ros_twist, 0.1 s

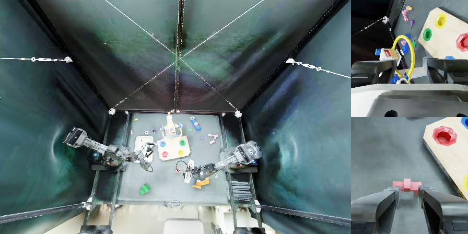R -85 -37 91, 21 65 -73, 96 -28 2, 21. L 35 133 260, 40 -76 -52, -40 36 -84, 40. Camera -218 19 1240, 44 -2 -90, 1 -100 2

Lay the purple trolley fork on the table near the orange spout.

right_twist: {linear: {x: -0.001, y: -0.003, z: 0.028}, angular: {x: 0.03, y: 0.04, z: -0.02}}
right_gripper: {position: 0.022}
left_twist: {linear: {x: 0.018, y: 0.057, z: -0.031}, angular: {x: 0.24, y: -0.11, z: 0.06}}
left_gripper: {position: 0.040}
